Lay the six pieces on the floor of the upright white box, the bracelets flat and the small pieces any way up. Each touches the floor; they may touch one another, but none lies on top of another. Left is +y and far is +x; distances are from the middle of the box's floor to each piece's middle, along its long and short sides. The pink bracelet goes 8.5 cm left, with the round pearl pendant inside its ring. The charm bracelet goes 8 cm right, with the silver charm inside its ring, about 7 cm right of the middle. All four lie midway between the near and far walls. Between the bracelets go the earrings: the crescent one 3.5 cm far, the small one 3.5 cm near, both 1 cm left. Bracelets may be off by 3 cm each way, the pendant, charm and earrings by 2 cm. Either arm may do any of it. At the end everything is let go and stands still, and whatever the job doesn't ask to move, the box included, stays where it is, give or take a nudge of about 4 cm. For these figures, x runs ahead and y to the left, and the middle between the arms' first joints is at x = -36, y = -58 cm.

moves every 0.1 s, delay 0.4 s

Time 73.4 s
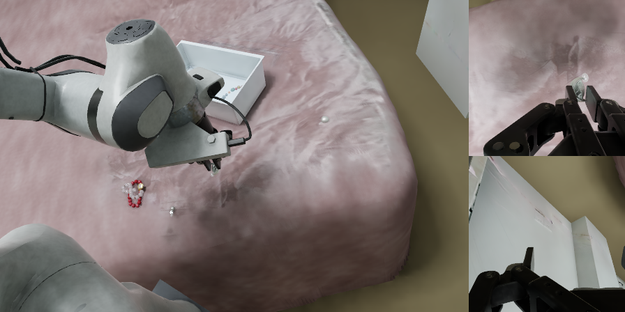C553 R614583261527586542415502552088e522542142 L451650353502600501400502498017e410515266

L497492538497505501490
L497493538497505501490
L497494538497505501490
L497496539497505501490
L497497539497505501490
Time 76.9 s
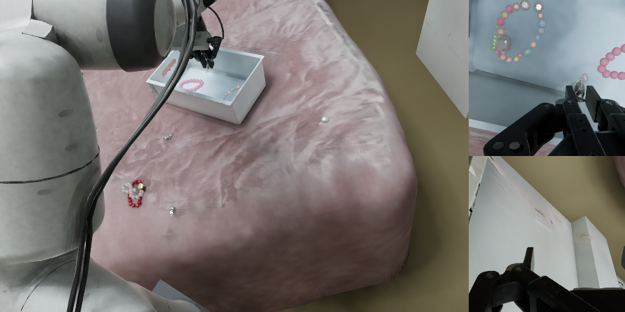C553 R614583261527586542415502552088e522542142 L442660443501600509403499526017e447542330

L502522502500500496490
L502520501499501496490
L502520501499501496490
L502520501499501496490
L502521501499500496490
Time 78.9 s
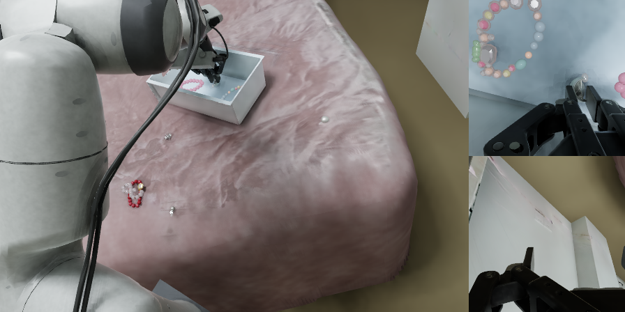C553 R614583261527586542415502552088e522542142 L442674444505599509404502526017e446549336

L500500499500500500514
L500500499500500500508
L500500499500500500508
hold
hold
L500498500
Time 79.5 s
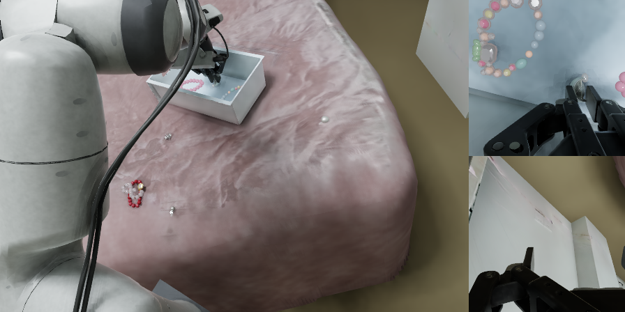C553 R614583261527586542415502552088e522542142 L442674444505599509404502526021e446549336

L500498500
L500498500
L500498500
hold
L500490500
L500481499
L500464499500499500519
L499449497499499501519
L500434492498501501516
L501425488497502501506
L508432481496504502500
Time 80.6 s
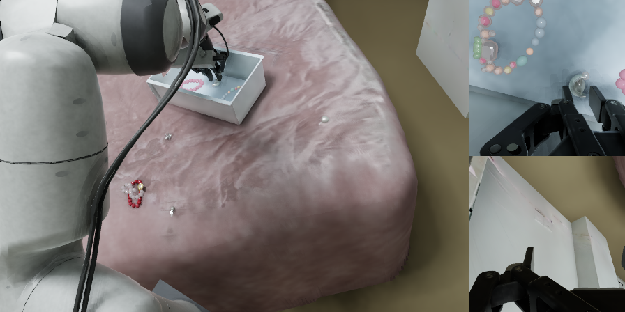C553 R614583261527586542415502552088e522542142 L443673445505599510404502526026e446548336

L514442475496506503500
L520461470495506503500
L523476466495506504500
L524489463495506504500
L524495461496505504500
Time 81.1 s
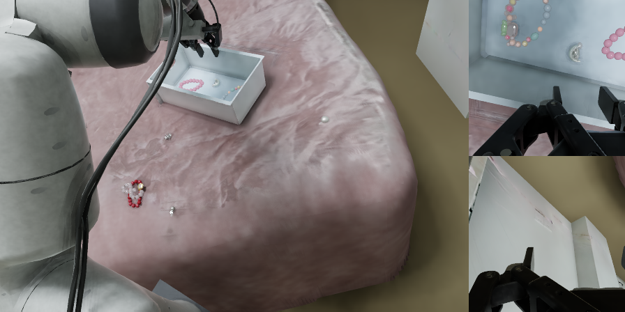C553 R614583261527586542415502552088e522542142 L445650446507599511405503531044e444540329

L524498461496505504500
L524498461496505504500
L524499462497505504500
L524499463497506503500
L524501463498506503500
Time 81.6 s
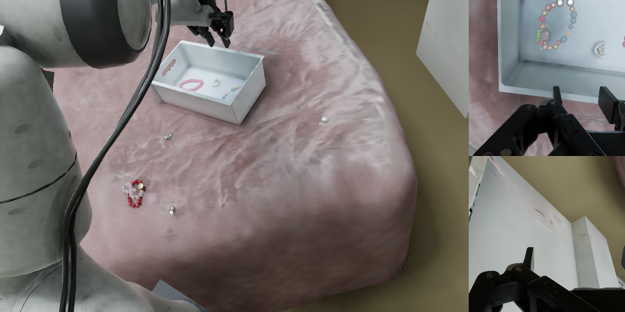C553 R614583261527586542415502552088e522542142 L457642439507599509409503542044e446534322

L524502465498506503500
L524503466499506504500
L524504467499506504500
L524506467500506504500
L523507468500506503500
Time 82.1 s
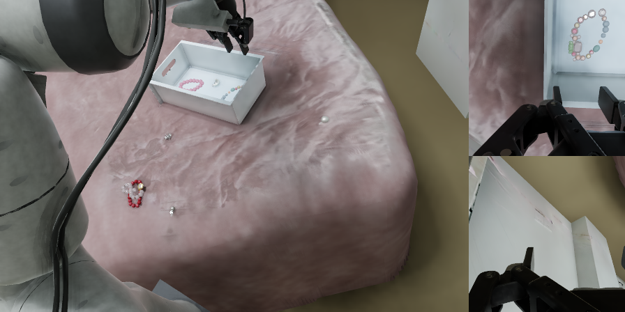C553 R614583261527586542415502552088e522542142 L469643429507600505414503551044e448531317

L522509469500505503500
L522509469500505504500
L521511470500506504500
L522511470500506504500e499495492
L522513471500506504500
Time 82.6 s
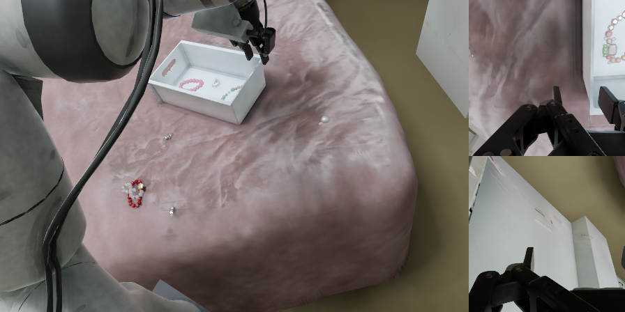C553 R614583261527586542415502552088e522542142 L481645420506600503420503560044e450529313

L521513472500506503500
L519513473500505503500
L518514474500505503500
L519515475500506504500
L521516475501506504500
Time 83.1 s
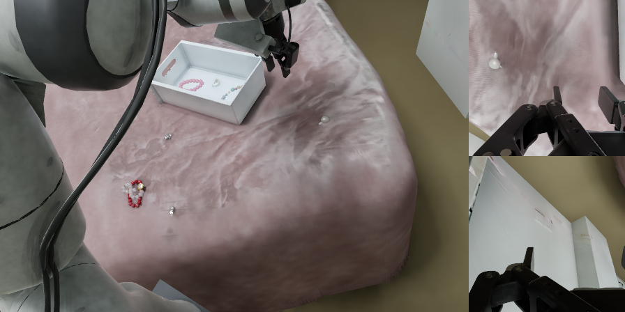C553 R614583261527586542415502552088e522542142 L493650411504600502427502568044e452529312

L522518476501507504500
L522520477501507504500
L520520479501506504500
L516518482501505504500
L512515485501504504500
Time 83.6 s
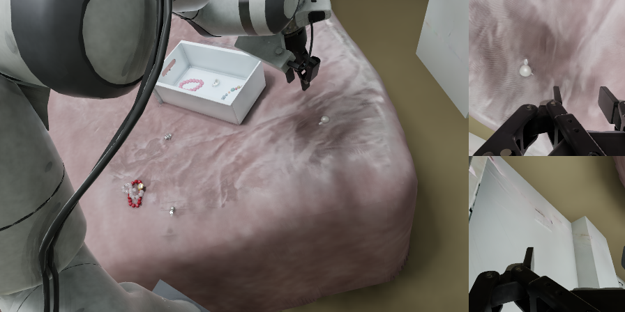C553 R614583261527586542415502552088e522542142 L503655403504600500434503575044e454529311

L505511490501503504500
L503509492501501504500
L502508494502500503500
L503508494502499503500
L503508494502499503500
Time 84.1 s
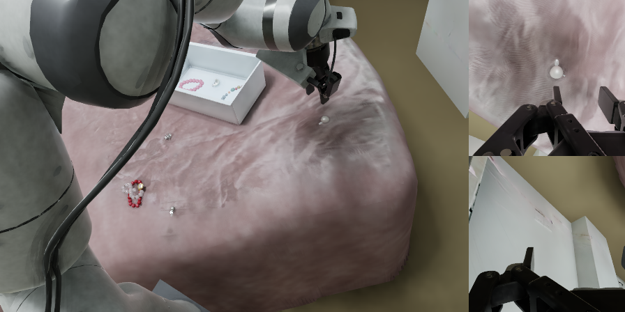C553 R614583261527586542415502552088e522542142 L512660396503600499440502580044e458531310

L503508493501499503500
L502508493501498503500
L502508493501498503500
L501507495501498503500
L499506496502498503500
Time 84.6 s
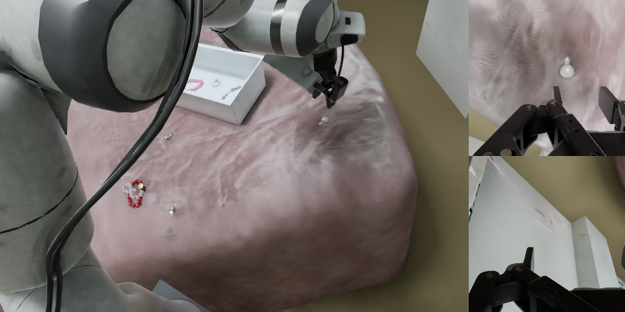C553 R614583261527586542415502552088e522542142 L515662394503600500442502581044e459532310

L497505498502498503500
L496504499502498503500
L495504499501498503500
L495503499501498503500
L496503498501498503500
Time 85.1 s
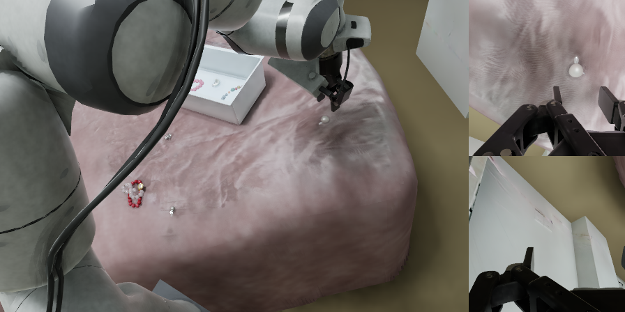C553 R614583261527586542415502552088e522542142 L517663392503600499443502582044e461532310

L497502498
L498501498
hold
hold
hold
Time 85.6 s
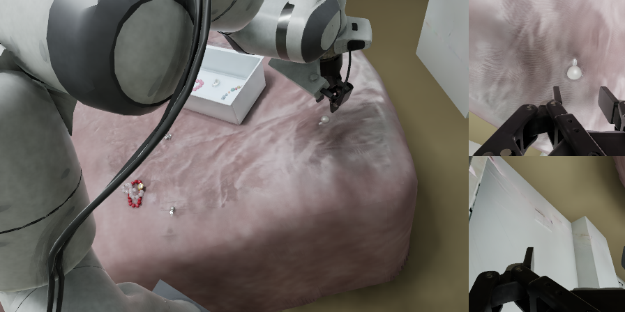C553 R614583261527586542415502552088e522542142 L517664392500600500441500581044e461532310

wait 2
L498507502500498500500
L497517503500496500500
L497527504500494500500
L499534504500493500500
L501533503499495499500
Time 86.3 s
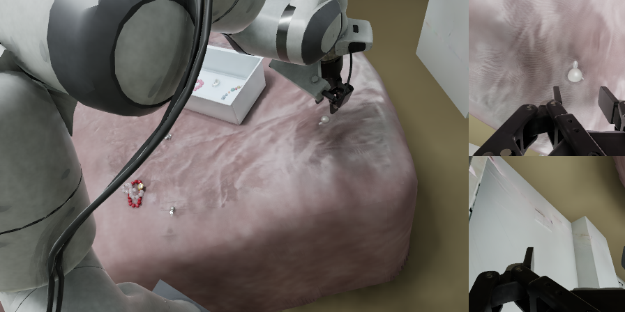C553 R614583261527586542415502552088e522542142 L516664391500600501441499581044e461533310

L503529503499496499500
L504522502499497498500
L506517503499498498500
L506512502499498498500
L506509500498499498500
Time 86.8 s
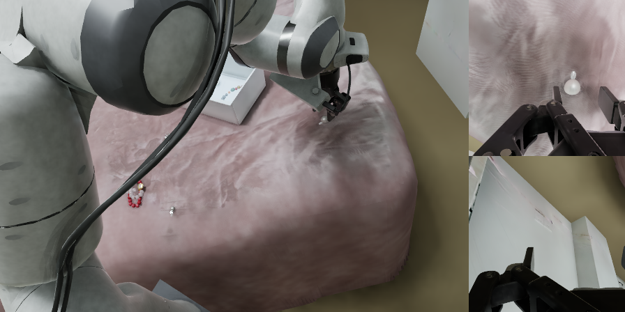C553 R614583261527586542415502552088e522542142 L514673392498600502437497577044e464535312

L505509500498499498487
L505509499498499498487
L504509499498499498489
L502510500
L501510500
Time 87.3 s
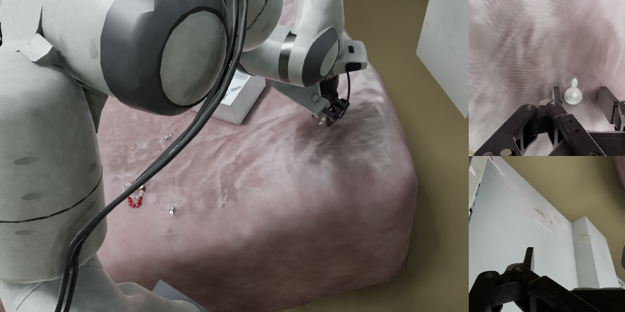C553 R614583261527586542415502552088e522542142 L514676392498600502436497577043e465537314

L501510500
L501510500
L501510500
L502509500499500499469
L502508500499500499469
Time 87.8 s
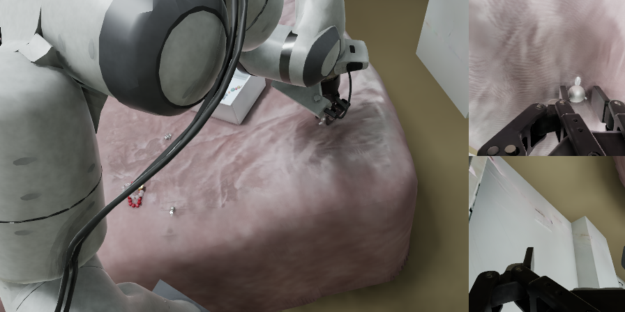C553 R614583261527586542415502552088e522542142 L514676392499600502436498577030e465537314

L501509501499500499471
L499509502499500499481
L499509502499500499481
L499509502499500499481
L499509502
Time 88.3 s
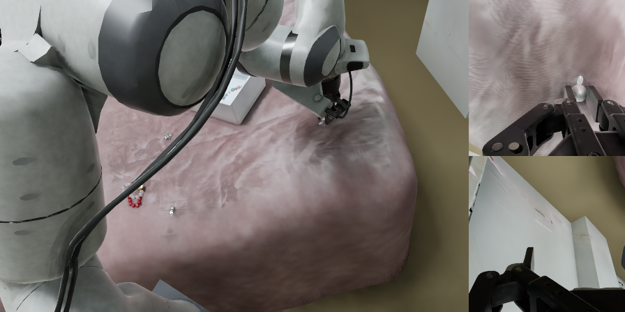C553 R614583261527586542415502552088e522542142 L515676392499600502435498576019e465537313

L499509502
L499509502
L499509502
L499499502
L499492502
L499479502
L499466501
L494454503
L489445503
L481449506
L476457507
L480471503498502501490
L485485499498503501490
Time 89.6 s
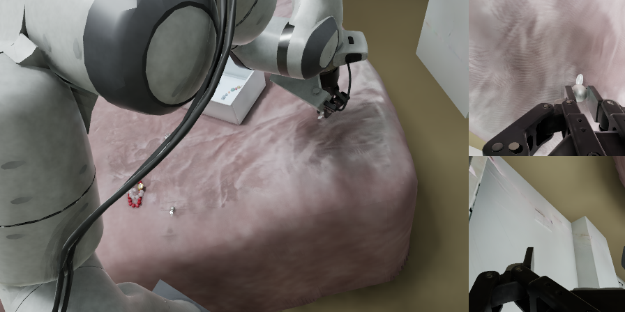C553 R614583261527586542415502552088e522542142 L515670394500600502435498576019e463535312

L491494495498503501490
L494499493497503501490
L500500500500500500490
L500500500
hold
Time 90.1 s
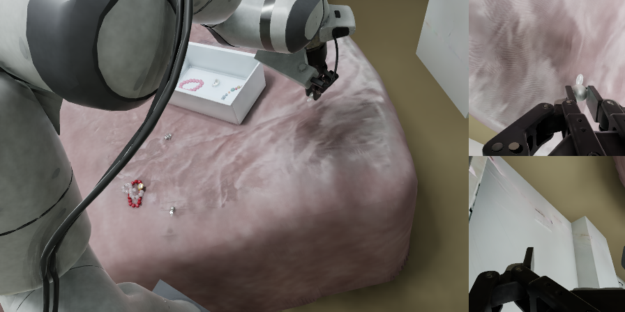C553 R614583261527586542415502552088e522542142 L510659397501600503433498574019e458530309

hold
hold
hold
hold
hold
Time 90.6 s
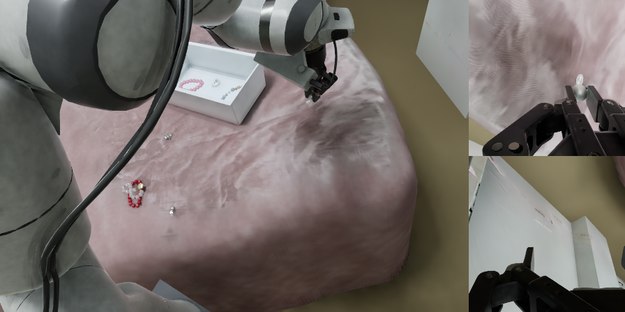C553 R614583261527586542415502552088e522542142 L509660397500600503433498574019e458530309

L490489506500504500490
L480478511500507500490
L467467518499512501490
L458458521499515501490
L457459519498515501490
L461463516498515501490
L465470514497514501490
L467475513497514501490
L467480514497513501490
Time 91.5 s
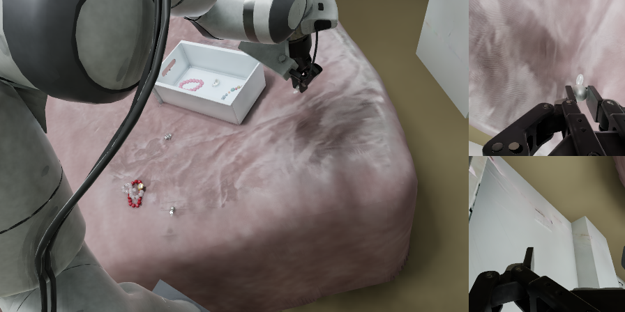C553 R614583261527586542415502552088e522542142 L501654403501600504439497579019e454528309

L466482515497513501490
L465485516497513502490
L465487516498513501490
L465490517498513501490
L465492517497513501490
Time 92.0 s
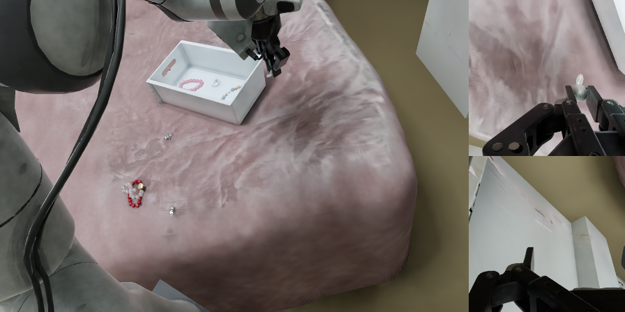C553 R614583261527586542415502552088e522542142 L488645410501600504450497586019e447525308

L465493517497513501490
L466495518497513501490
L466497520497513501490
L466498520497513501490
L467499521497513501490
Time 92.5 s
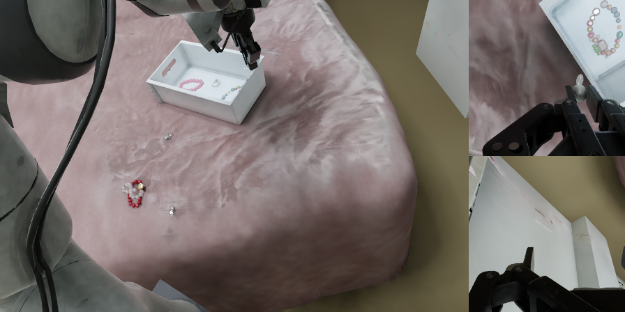C553 R614583261527586542415502552088e522542142 L475642416501600504461497592019e444525310

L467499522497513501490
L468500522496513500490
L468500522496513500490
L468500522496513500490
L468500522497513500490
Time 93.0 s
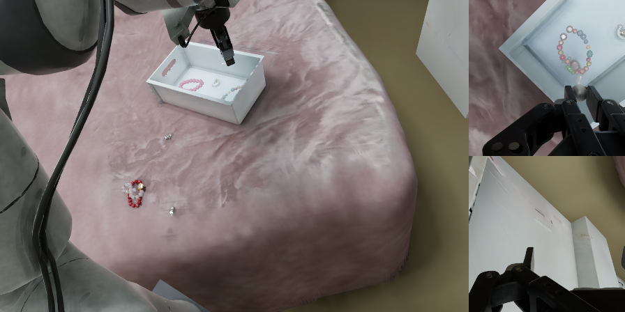C553 R614583261527586542415502552088e522542142 L461641423500600504472496596019e441526313

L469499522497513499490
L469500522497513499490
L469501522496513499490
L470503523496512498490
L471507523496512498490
